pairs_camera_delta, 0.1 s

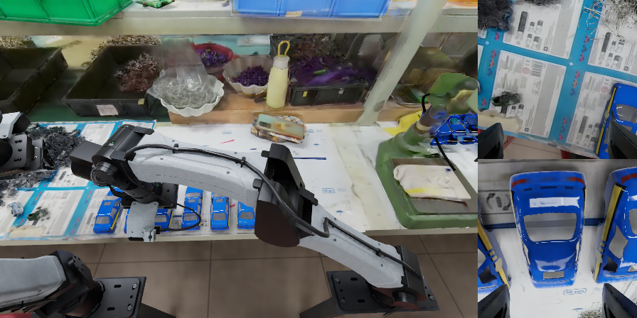R -197 101 546, -8 40 91, -100 -2 -8, 65. L -455 23 486, -9 35 93, 96 -22 18, 73. Camera 549, 0 -64 -77

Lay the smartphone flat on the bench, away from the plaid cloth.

R: position x=+29 y=-47 z=-23 rotation rx=-1.9 ry=+3.3 rz=+9.0 grip=+5 | L: rotation rx=+0.0 ry=+0.1 rz=+0.0 grip=+1
